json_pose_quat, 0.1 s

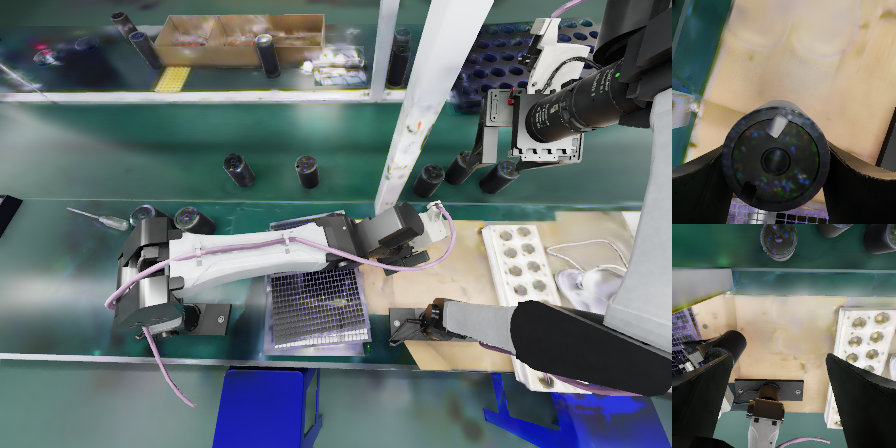R 272 -350 295, 45 2 -89, 1 -100 -2, 87. L 172 -220 86, 23 -69 -69, -95 -31 -1, 65. Camera 20 -79 618, 37 2 -93, 2 -100 -2
{"right": {"position": [0.272, -0.350, 0.295], "rotation": [0.010, -0.973, -0.005, -0.231], "gripper": 0.087}, "left": {"position": [0.172, -0.220, 0.086], "rotation": [0.228, 0.742, -0.542, 0.322], "gripper": 0.065}}

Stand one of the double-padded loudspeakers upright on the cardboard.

{"left": {"position": [0.163, -0.211, 0.050], "rotation": [0.209, 0.752, -0.553, 0.291], "gripper": 0.048}}
